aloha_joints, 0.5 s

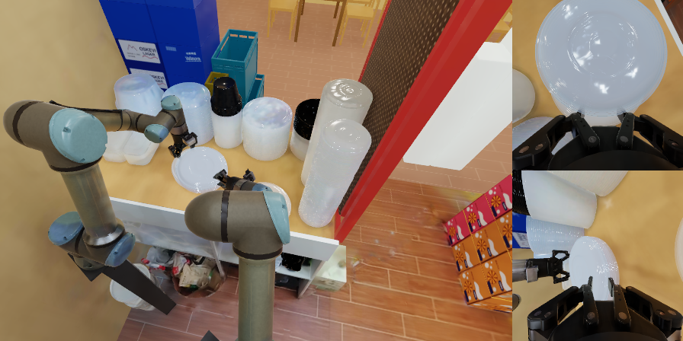R joints -53 -132 -113 23 130 -119, 513 132 72, 8 85 -52, -4 -52 -86, 35. L joints -69 -106 -114 -49 90 -63, 534 364 58, 0 0 -100, -100 9 0, 70. Camera 84 -403 1011, 49 37 -79, 62 -78 2
[-1.207, -1.854, -1.993, -0.862, 1.571, -1.105, 0.80, -0.920, -2.298, -1.971, 0.397, 2.263, -2.071, 0.40]

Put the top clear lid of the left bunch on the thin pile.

[-1.207, -1.852, -1.994, -0.863, 1.570, -1.105, 0.80, -0.915, -2.287, -1.966, 0.383, 2.260, -2.068, 0.40]
